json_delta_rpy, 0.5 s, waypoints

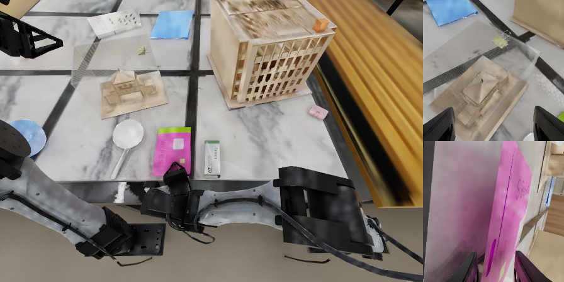R 206 187 28, 84 26 -48, 44 18 88, 29. L 427 466 338, 72 -44 -53, -53 -85 0, 62. Camera 5 75 574, 49 -2 -87, -1 -100 1

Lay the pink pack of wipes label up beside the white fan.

{"right": {"position": {"x": 0.5, "y": 6.4, "z": 14.6}, "rotation": {"roll": 3.6, "pitch": 6.3, "yaw": -1.2}, "grip": 0.33}, "left": {"position": {"x": -0.1, "y": 0.0, "z": 0.1}, "grip": 0.64}}
